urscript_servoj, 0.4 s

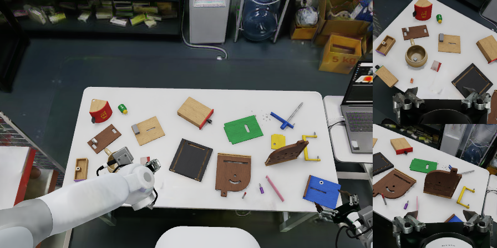R joints -136 40 103 123 43 -34 -38, 332 -458 277, 67 18 -72, 43 -89 17, 90. L joints 76 73 -54 -133 147 -10 -34, 387 165 339, 42 10 -90, 49 -86 13, 90. Camera 48 -13 1338, 46 3 -89, 3 -100 -2
servoj([-2.3701, 0.7057, 1.8024, 2.1509, 0.7464, -0.5879, -0.6686]) # right
rq_move(0) # right
servoj([1.3233, 1.2787, -0.9353, -2.3296, 2.5603, -0.1740, -0.5913]) # left
rq_move(0) # left

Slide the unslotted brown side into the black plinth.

servoj([1.3183, 1.3093, -0.9364, -2.3220, 2.6034, -0.1776, -0.5932]) # left
